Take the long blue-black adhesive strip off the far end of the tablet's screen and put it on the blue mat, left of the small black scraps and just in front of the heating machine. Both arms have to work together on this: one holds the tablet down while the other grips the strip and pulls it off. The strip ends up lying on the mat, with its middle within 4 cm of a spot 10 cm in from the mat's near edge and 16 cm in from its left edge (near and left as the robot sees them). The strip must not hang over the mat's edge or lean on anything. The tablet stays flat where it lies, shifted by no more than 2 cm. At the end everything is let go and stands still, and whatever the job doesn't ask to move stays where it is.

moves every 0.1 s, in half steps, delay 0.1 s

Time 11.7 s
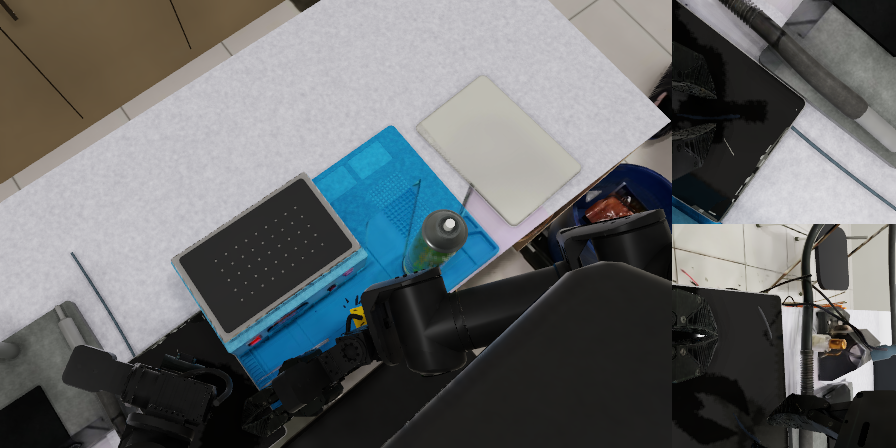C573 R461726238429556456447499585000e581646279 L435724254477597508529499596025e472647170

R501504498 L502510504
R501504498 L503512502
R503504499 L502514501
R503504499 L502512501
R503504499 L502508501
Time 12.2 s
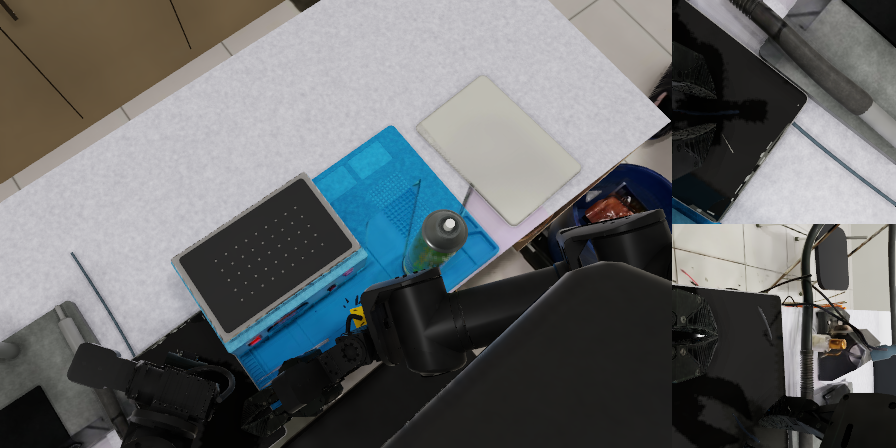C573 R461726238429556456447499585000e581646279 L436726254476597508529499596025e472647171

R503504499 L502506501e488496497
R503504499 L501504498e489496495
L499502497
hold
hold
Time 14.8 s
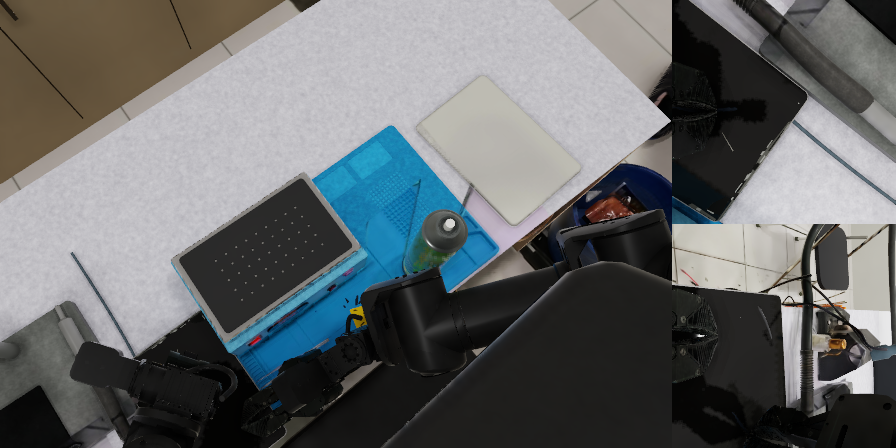C573 R461726238429556456447499585000e581646279 L436727255476597508529499596001e470647170

L499484497
L497474493
L496470488
L493466481
L494466477
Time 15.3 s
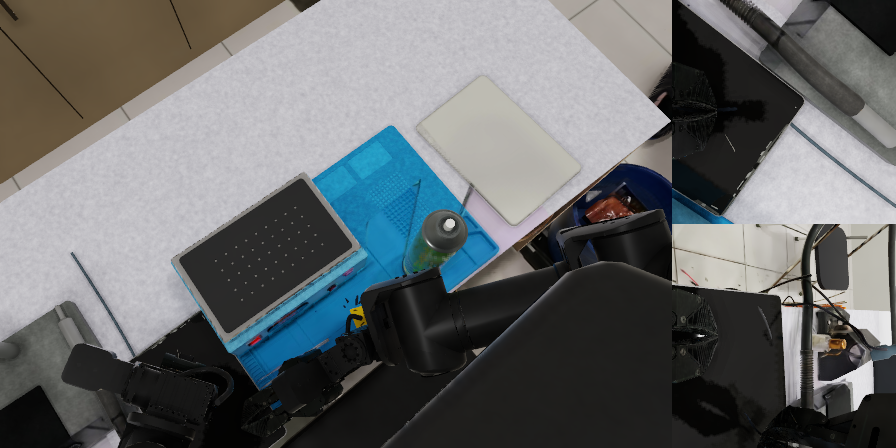C573 R461726238429556456447499585000e581646279 L436720253476597508529499596001e470646168

L494480484
L497494493
hold
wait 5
R510484509501502496500
R518464519503506492500
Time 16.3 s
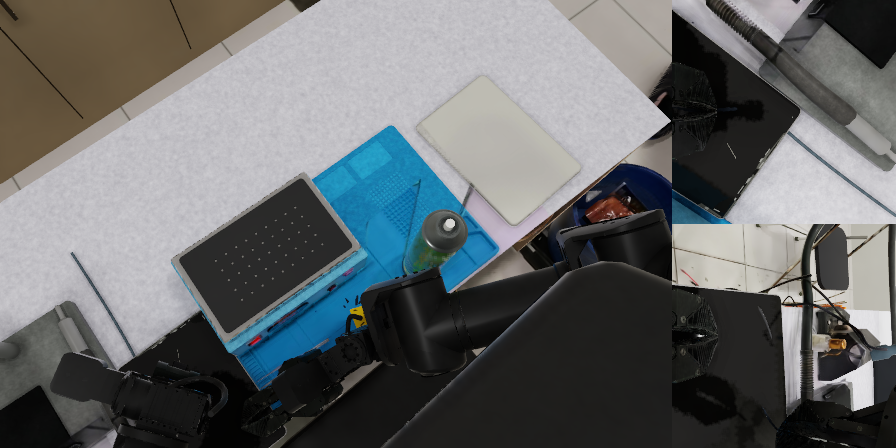C573 R462726238430556457447499585000e582646279 L435718251476597508529499596001e470645166

R525428538506512492500
R526402547507516490500
R528394555506518492500
R525396560505516496500
R522406571504516498500
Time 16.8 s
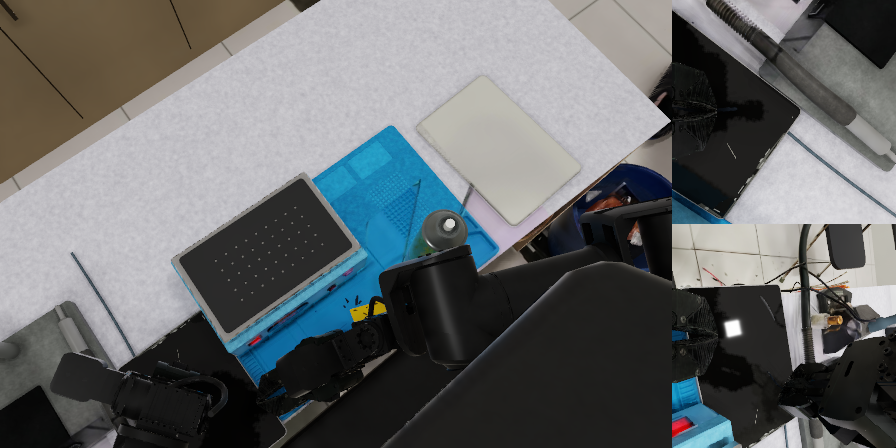C573 R470709248432566469458500591000e592643284 L435718251476597508529499596001e470645166

R521412579502518501500
R518420587501520506500
R520430593501520506500
R520434595500518507514
R518432599502518508514
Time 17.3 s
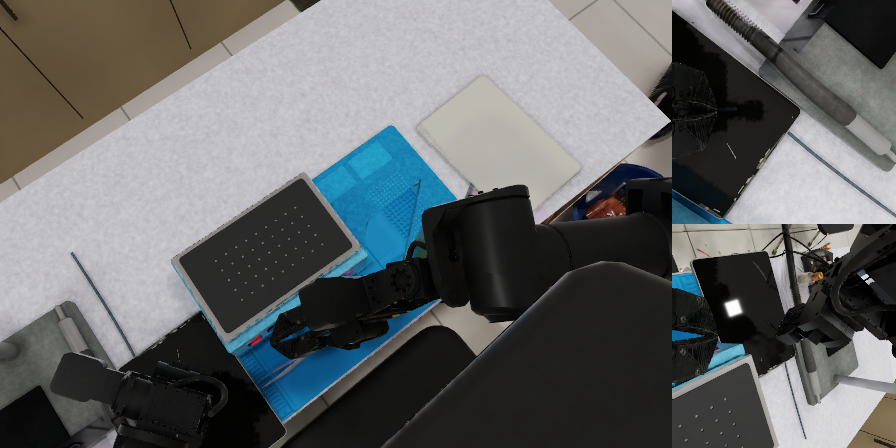C573 R476690269428566480474500596001e603638287 L435718251476597508529499596001e470645166

R520434600502520508527
R519432597500520507520
R522434597500518507527
R518432599502518508519
R519434597502520508512
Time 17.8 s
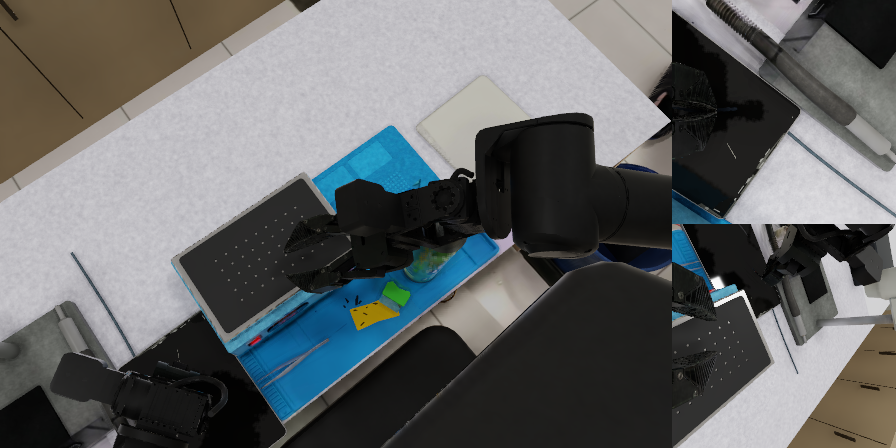C573 R482673295422562494492500600038e611633289 L435718251476597508529499596001e470645166

R519432597502520508505
R518438587500516507500
R512442578500514507500
R508458553501510506500
R502468533502506504500
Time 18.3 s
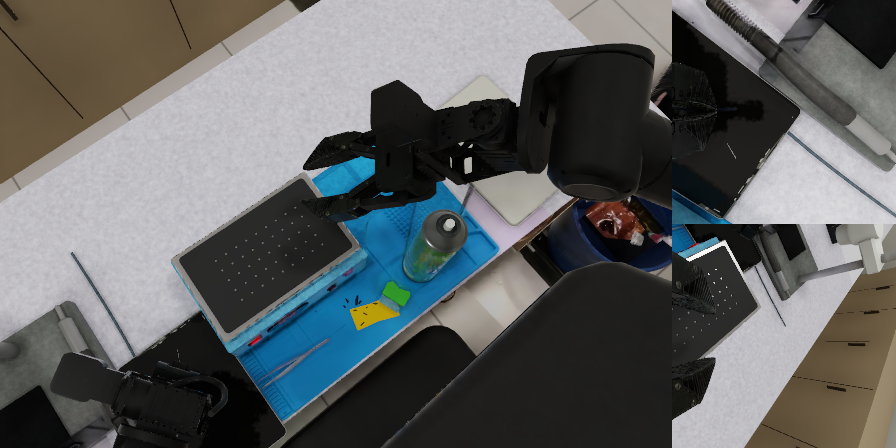C573 R486661315419558505506500600043e614631289 L435718251476597508529499596001e470645166

R498480513
R496484507
R494490501
R496490499
R496490499
R496490499
R496490499
R496490499
R496490499
R496490499
R496492499
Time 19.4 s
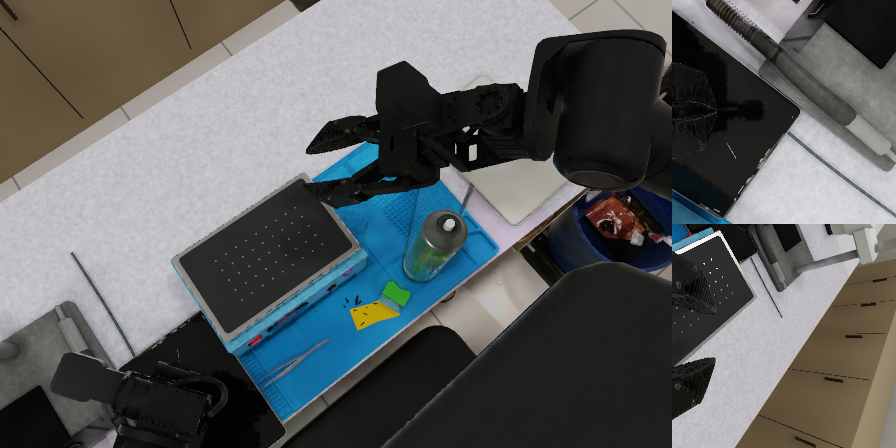C573 R487660317419558506507500600043e614631290 L435718251476597508529499596001e470645166

R497496501
hold
hold
hold
L504498501502512501500
L508494498501524503500
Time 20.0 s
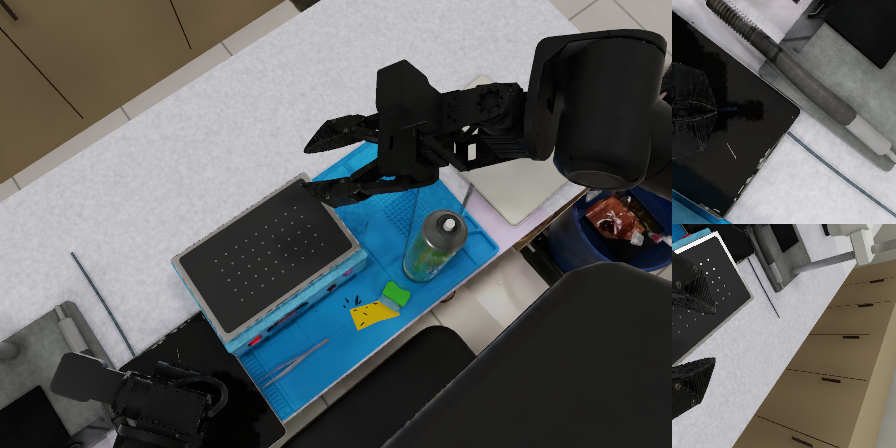C573 R486659316418558505506500600043e614631290 L435717251476597509532499595001e468644165

L512492496502532504500
L514492500504536505500
L515492496501538506500
L516490498501538506500
L513490499504538505500
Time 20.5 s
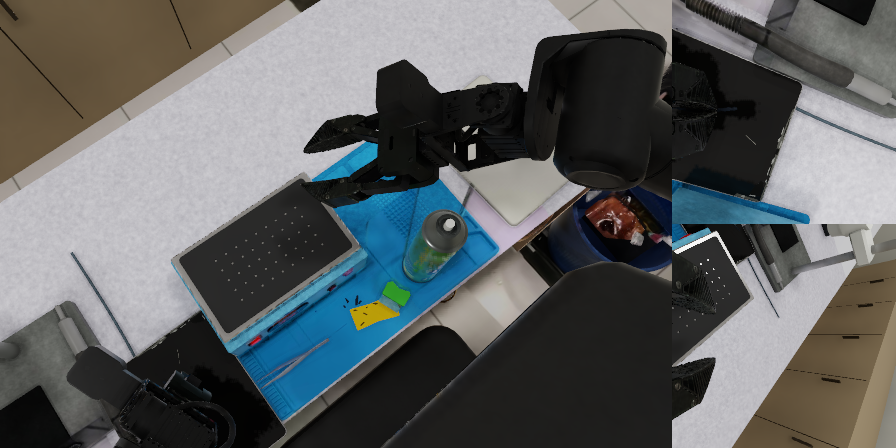C573 R486659316418557505506500600043e614631290 L439715250477595519560499580001e461640159

L514490497504540505500
L513490495503540507500
L516490498503538507500
L517490497501538506500
L516490498501538506500
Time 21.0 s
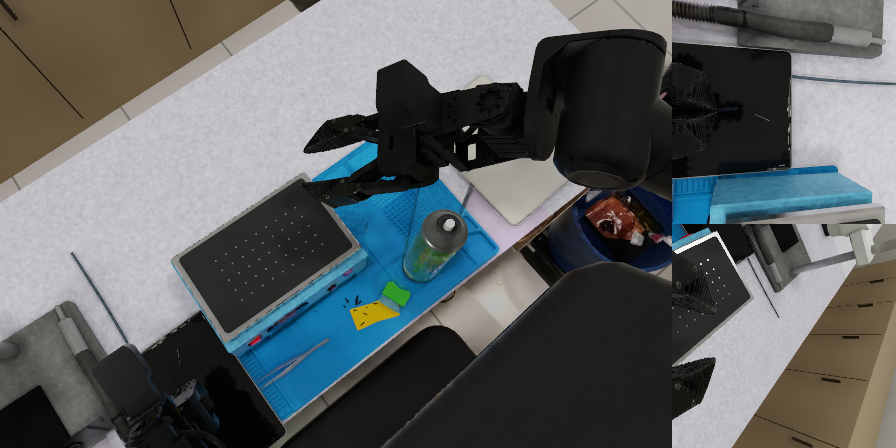C573 R486659316418557505506500600043e614631290 L443713250481594529584500554001e452632154

L512488501503538507500
L513488499504538505500
L513488499504538505500
L513490499503540507500
L516490498503540507500
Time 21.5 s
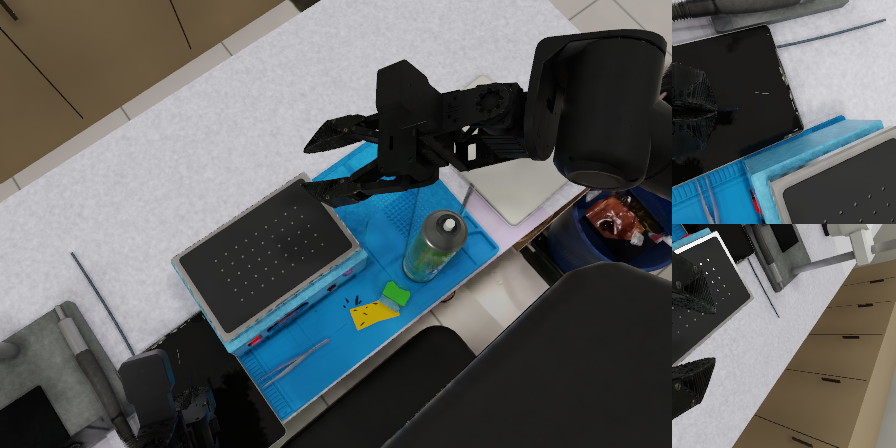C573 R486659316418557505506500600043e614631290 L446710249488592537597503525001e443625152

L516488498504538505500
L516488498504538505500
L514488500503538507500
L514490500501538506500
L516488501504538505500
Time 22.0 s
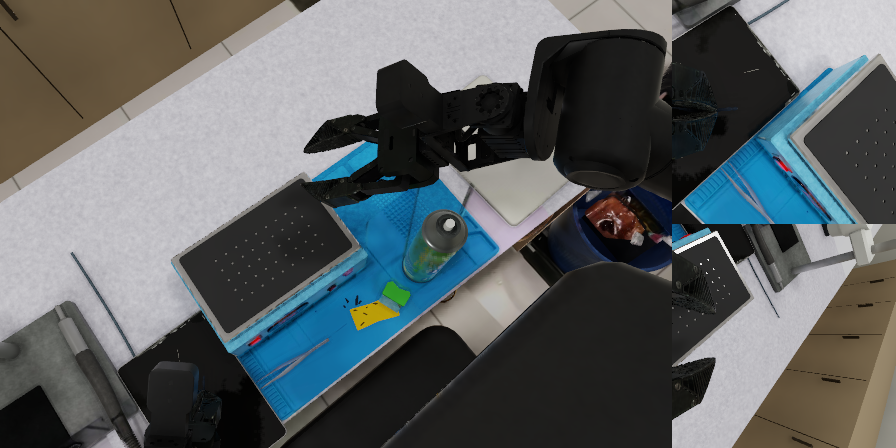C573 R486659316418557505506500600043e614631290 L450708249498591542599508487001e434614151

L514488500504538505500
L517490497502540504500
L516488498504540505500
L514490497504538505500
L517490497502538504500
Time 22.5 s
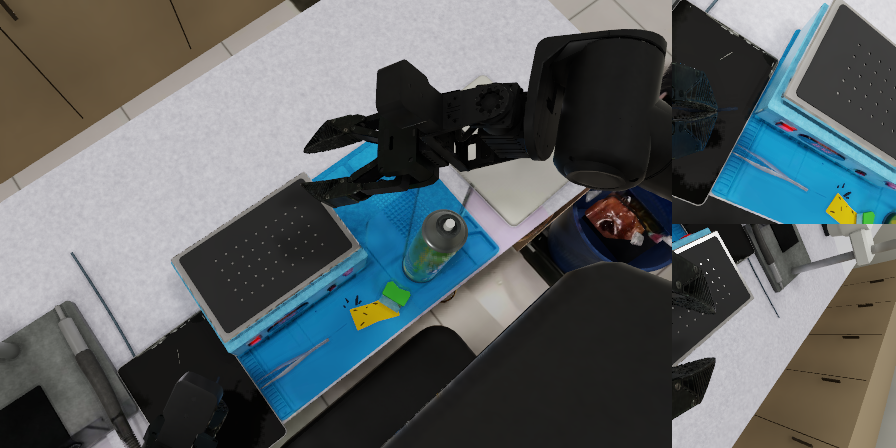C573 R486659316418557505506500600043e614631290 L454705248510589544587513453001e428606152

L516490498503538507500
L516490498504536505500
L517490497502536504500
L507494497502528504500
L506496499502518504500
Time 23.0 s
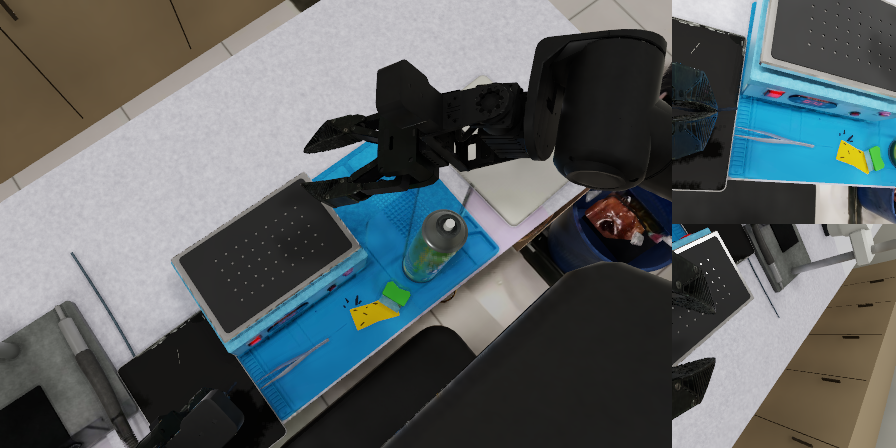C573 R486659317418557505506500600043e614631290 L458702248520589541568518428001e426601152

L501500498501508503500
hold
hold
hold
L502506504e501508503
L510524514499498502500e507532512
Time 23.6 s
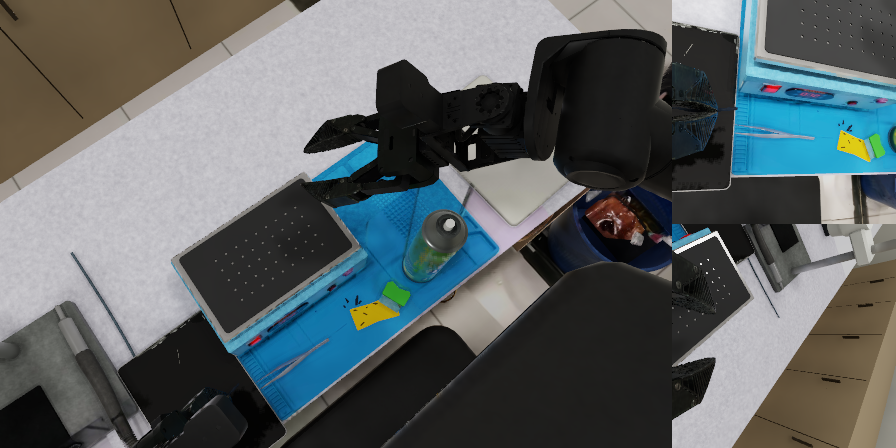C573 R486659317418557505506500600043e614631290 L458703248521589541565519426001e426602152

L524546526498494503500e517566526
L543562541498492503500e527590542
L562568554499492504500e539604560
L579564565500494507500e550608577
L593552573499498509500e557604591
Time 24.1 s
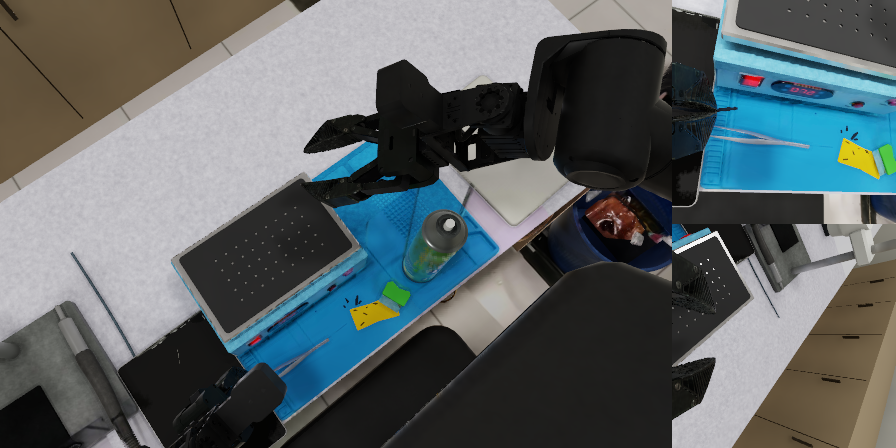C573 R486659317418557505506500600043e614631290 L468718258512591540568522430001e434622164

L599534579502502511500e561590599
L596516579505504513500e562572597
L584504569505506513500e557554587
L566496556505506511500e547536570
L539494536503504507500e529520543
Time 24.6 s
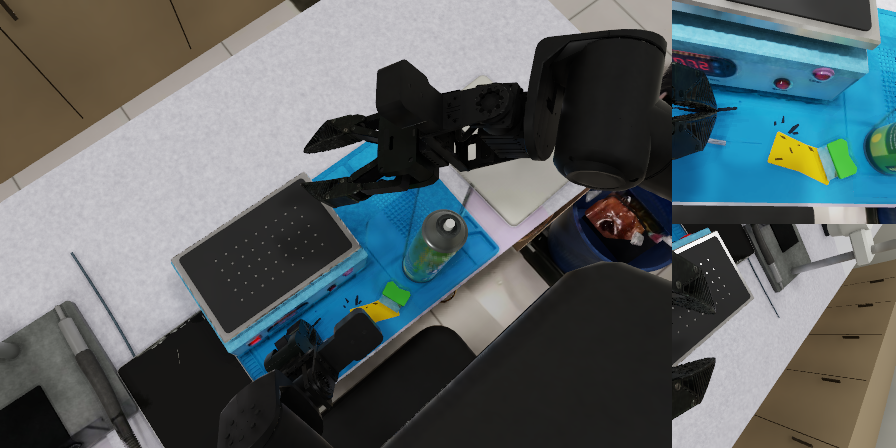C573 R486659317418557505506500600043e614631290 L488722275504590542564530430001e447639183

L516496516e512508518
L503500502
hold
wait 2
L499508502
L498514503
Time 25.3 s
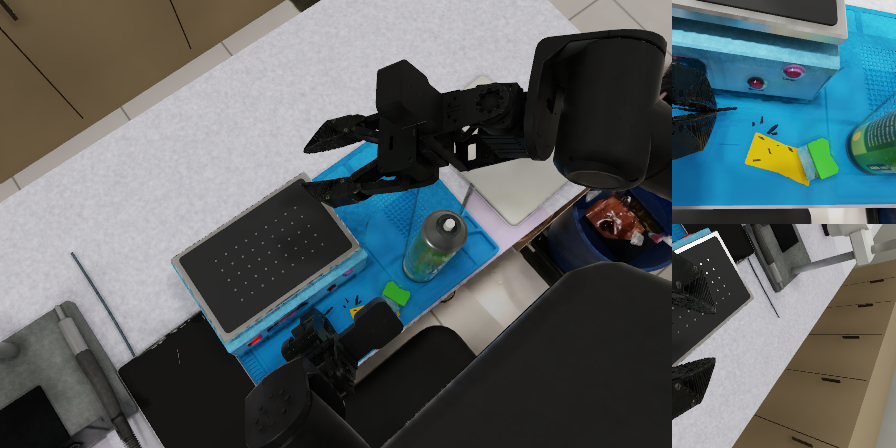C573 R486659317418557505506500600043e614631290 L491722278502590543563532429001e450641188

L499512502
L501510503
L499512504
L499512504
L499512502
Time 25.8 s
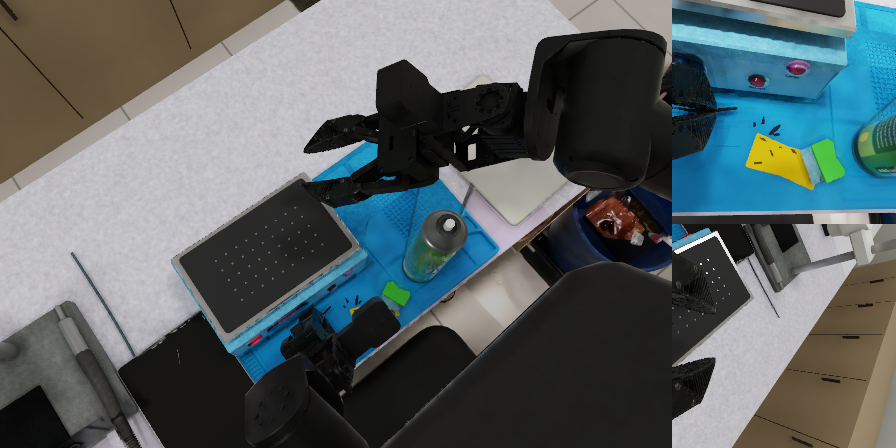C573 R486659317418557505506500600043e614631290 L490725278502590543562533429001e451642188

L502510501
L502506501500498500514
L502502501501498498510
L503500499501500498508
hold
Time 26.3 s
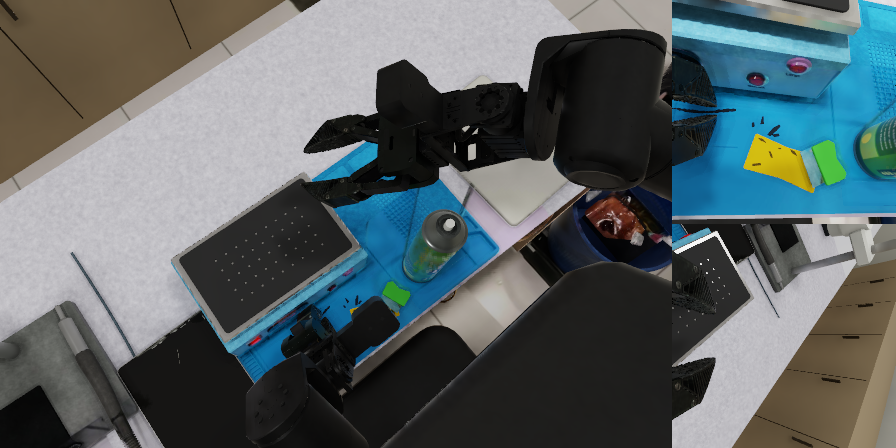C573 R486659317418557505506500600043e614631290 L490726279502590544563533430010e451642188

hold
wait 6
L499492497499500497500
L499482494502500494500
L495456487507500486500
L493438478509502480500
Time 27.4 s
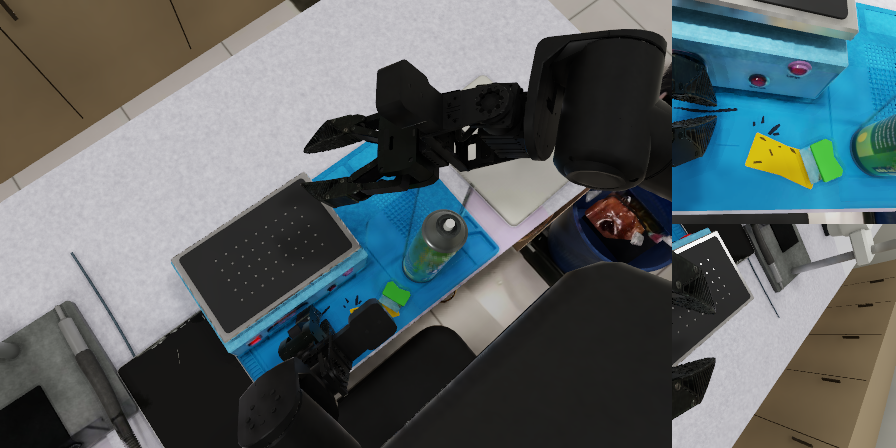C573 R486659317418557505506500600043e614631290 L491723278506589545564531430010e449640185

L487424472510502478518
L489416473514502476518
L488436478510500482528
L488462485505498489520
L496482495503500495513
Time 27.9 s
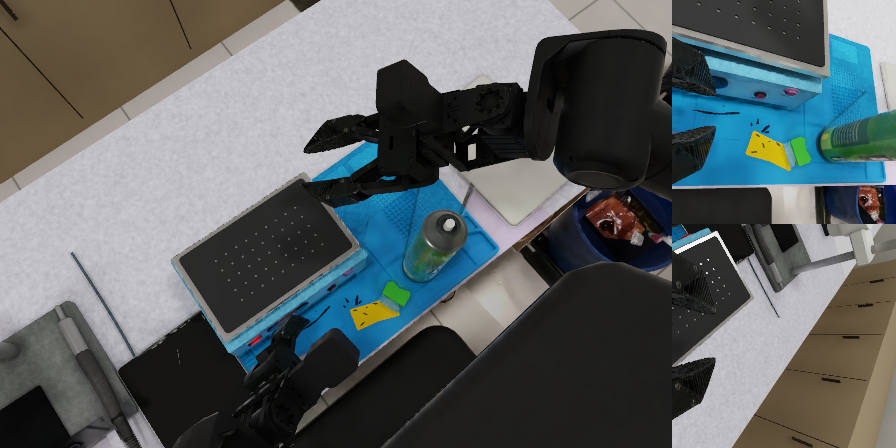C573 R486659317418557505506500600043e614631290 L489707272523582552568525431034e440631169

L494496498500500500505
hold
hold
hold
hold
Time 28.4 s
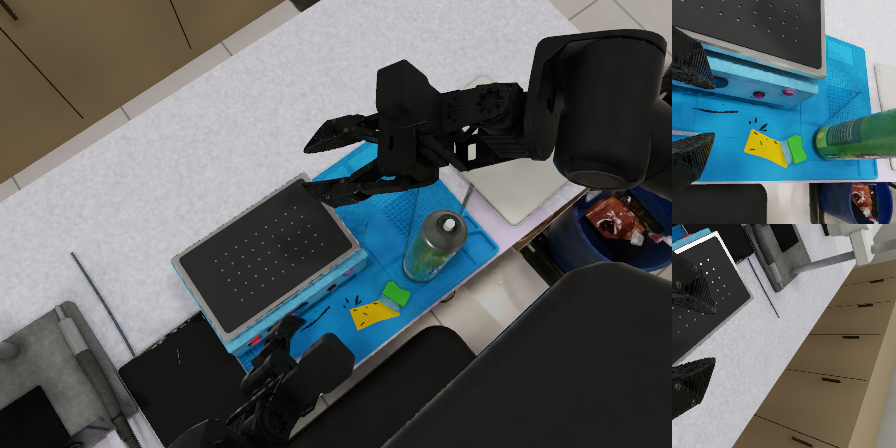C573 R486659317418557505506500600043e614631290 L489706271524582552568524431042e439629167

hold
hold
hold
hold
hold
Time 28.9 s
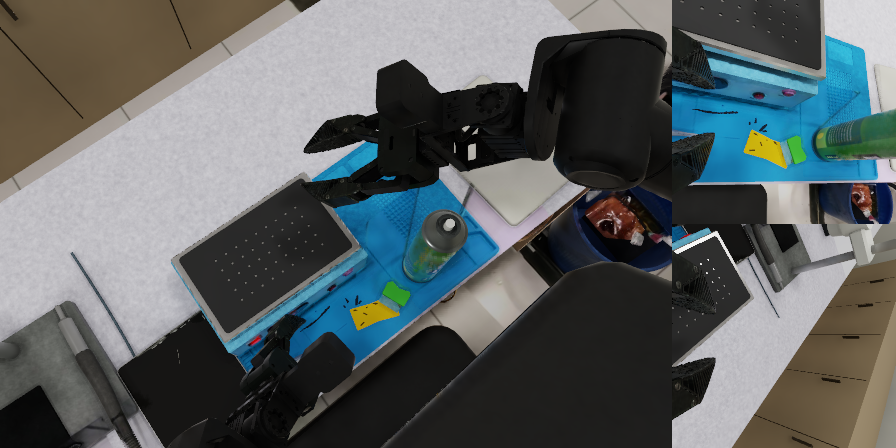C573 R486659317418557505506500600043e614631290 L489705271524582552568524431042e439629167

hold
hold
hold
hold
hold
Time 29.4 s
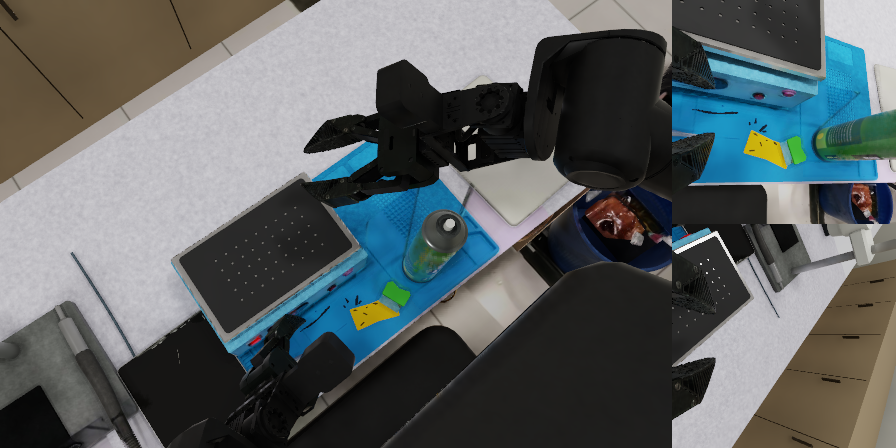C573 R486659317418557505506500600043e614631290 L489705271524582552568524431042e439629167

done
